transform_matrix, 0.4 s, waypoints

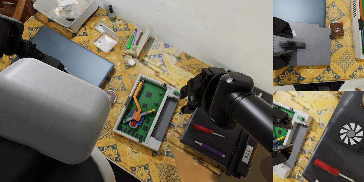R 408 -143 106, -13 16 -98, -79 -62 0, 37. L 206 272 73, 4 -34 -94, -99 -10 0, 30. Camera 110 -155 977, 26 19 -95, 60 -80 0
right matrix: 0.602 -0.788 -0.126 0.408 -0.772 -0.615 0.161 -0.143 -0.205 0.000 -0.979 0.106; gripper: 0.037
left matrix: 0.098 -0.994 0.037 0.206 -0.936 -0.105 -0.336 0.272 0.338 -0.001 -0.941 0.073; gripper: 0.030

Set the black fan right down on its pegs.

right matrix: 0.147 -0.989 -0.027 0.502 -0.968 -0.150 0.201 -0.254 -0.203 -0.003 -0.979 0.098; gripper: 0.077
left matrix: 0.098 -0.995 0.035 0.206 -0.936 -0.104 -0.335 0.271 0.337 0.000 -0.941 0.073; gripper: 0.029
